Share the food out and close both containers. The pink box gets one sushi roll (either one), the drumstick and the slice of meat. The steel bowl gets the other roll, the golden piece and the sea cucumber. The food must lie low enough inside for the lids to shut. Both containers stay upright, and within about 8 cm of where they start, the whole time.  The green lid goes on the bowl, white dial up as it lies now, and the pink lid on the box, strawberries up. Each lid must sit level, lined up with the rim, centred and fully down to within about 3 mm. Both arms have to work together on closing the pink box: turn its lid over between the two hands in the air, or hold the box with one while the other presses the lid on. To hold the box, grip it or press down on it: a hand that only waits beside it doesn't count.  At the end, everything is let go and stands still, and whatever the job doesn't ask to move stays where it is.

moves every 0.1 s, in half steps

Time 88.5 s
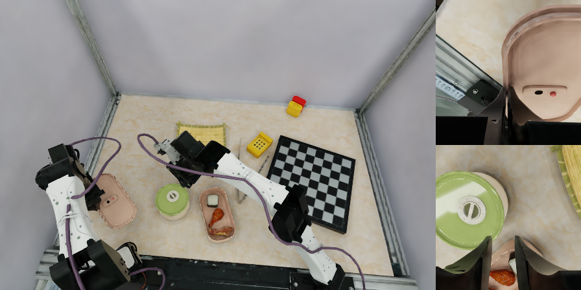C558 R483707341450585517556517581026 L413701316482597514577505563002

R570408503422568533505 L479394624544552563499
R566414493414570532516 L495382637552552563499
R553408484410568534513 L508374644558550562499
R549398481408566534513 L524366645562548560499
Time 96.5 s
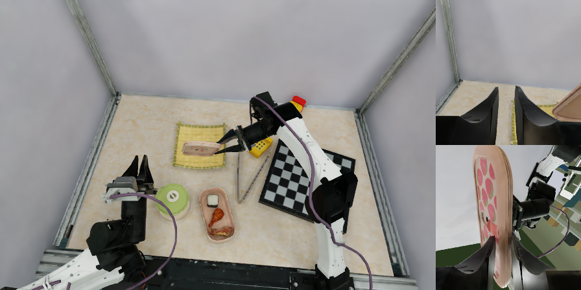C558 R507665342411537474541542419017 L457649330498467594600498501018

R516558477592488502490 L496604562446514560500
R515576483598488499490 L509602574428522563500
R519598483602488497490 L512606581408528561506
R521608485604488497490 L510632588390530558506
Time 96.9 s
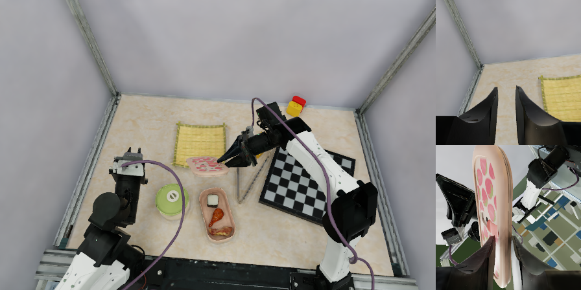C558 R512672334411543482545570444017 L451655342503494600597525499021

R525618486606488497490 L491664571374532531526
R525624490608490496490 L469676546366528503523
R526626494604490497490 L446656508372520475531
R524622500600492495490 L443632482381514456516
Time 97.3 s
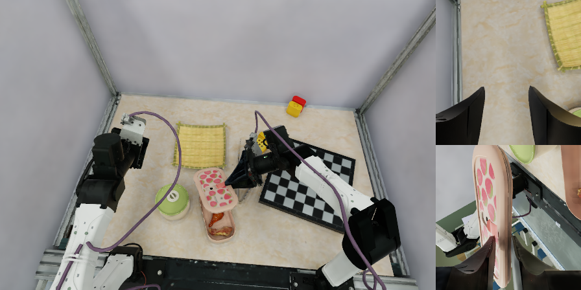C558 R518688326412547493547586480017 L442676355507553584595522479055

R517600511586496496490 L455602461397508433510
R511582519574498497490 L466578448412500418500
R504552528554502496490 L480552445428496417500
R498534532538504497490 L490536447438494420500
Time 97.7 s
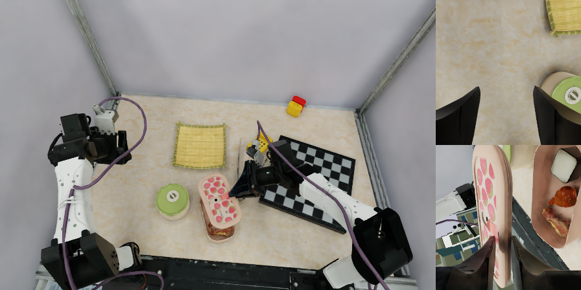C558 R520698324412547502547588506017 L430687352525578557597480485061

R496524530526506496490 L503524454451496433500
R498524524518508495490 L507516457462498445500
R499526520514508493490 L516508465475502462500
R499528518510508493490 L516504473486504475500
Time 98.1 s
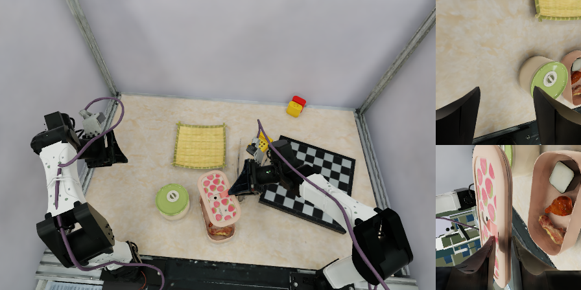C558 R520698326412547506547588512017 L428689349541579545590456495061

R499524516508506493490 L517500481493506484500
R499516514506506496490 L511500485495506490500
R499512510 L507502489497504492500
R500510504 L505502492497504492500
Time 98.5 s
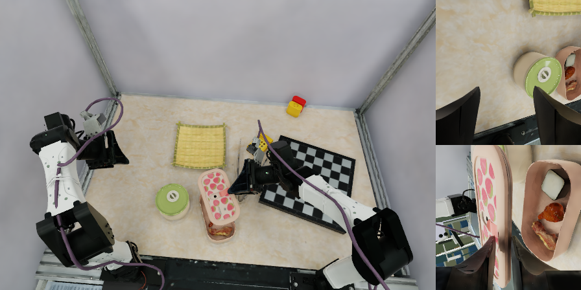C558 R520700328413548510549586514017 L430689348544578543588453495061

R500506500 L503504492498504494500
R500504498 L502506494
L500504498
hold
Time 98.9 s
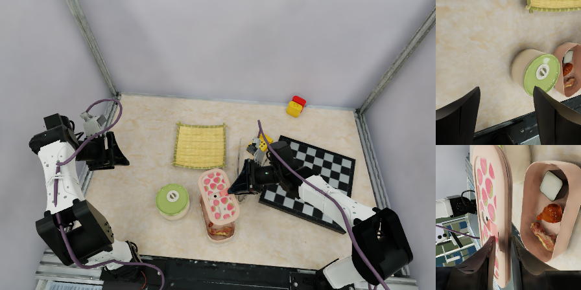C558 R520701328413548511549586514017 L430690347547578542587451494061

hold
hold
hold
R501520482501504488490
R504536466506508476490
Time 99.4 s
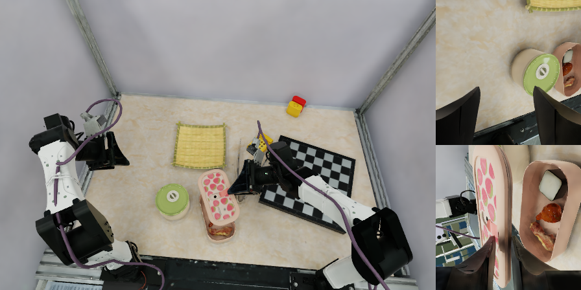C558 R520703327414550510551585514017 L430690347547578542587451494061

R505556460510512469490
R512556465514514469490
R511548489515514481490
R509544509513512489490
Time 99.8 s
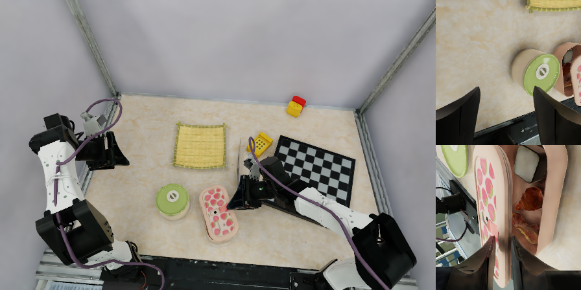C558 R520712319422561512563577513017 L430690347547578542587451494061

R499530518512508497490
R491522519512506501490
R489512517508504501490
R493506513506504502490
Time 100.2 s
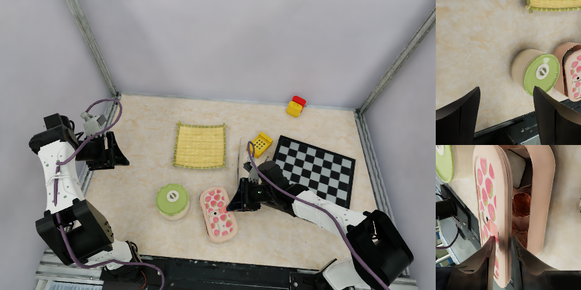C558 R520718319423563515564575515017 L430689347547578542587451494061

R495498512506504502490
R497494512506504502490
R499496510
R499496508
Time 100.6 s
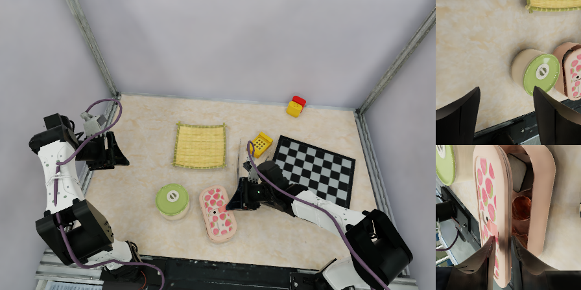C558 R520718320423562517564575516017 L430689347547578542587451494061

R498496506
R500498504
hold
hold
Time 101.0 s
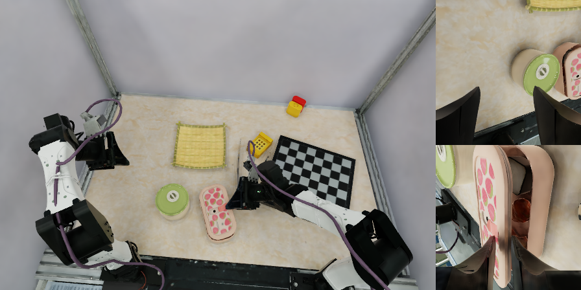C558 R520718321424562518564575516017 L430689347547578542587451494061

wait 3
R500504500
R498510500
R496516500
R494522500
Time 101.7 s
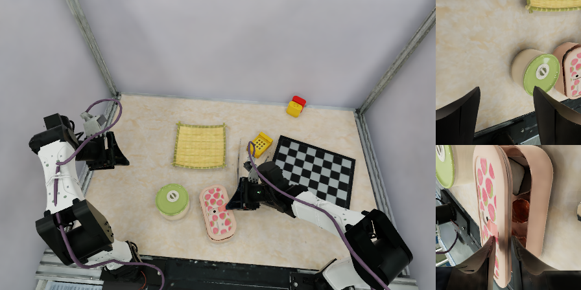C558 R520718321423561519564575516017 L430689347547578542587451494061

R494518500
R496516500
R498510500
R498508500
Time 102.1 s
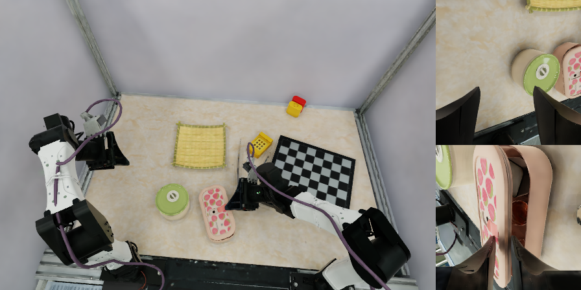C558 R519720321423561519564575516017 L430689347547578542587451494061

R494508498
R490508497
R486508495
R484506497
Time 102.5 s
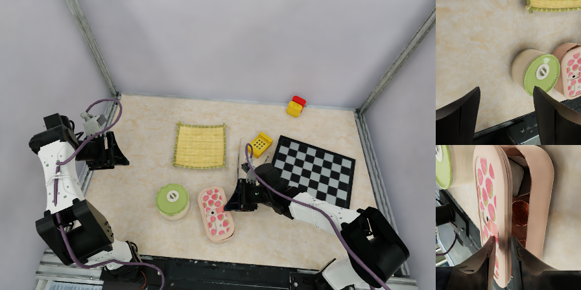C558 R518720320423561519564575516017 L430689347547578542587451494061

R488506499
R494506500
R498504502
R498504502
R498504502
R498504502
R498504502
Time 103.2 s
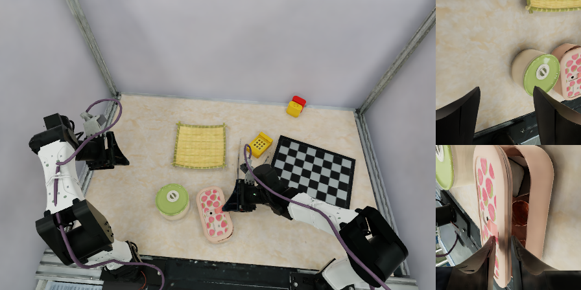C558 R517720320423561519563576516016 L430689347547578542587451494061

R500504502
R500504502
R502504502
R502504502
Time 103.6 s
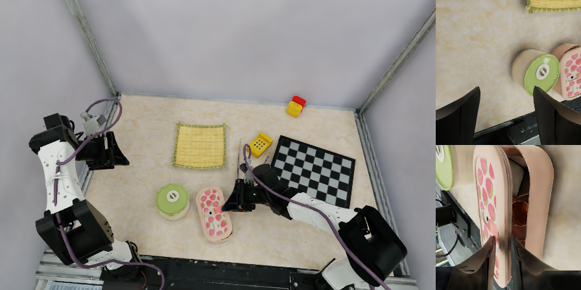C558 R516720320423561518563576516016 L430689347547578542587451494061

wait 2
R502502500
R504502500
hold
R504502498
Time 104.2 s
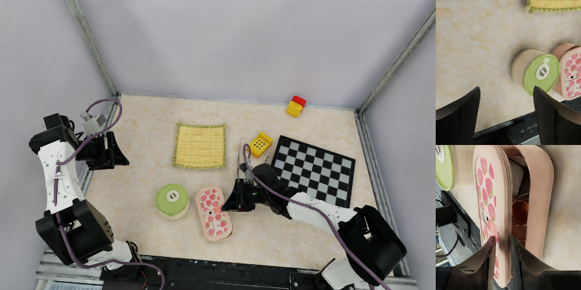C558 R516720320423561518563576516016 L430689347547578542587451494061

R504502498
R504502498
R502504498
R504504498
R502502498
R502502498
R502502498
R502502498
R502502498498500498515
R502500498498500498515
R502500498500500500514
R494490502
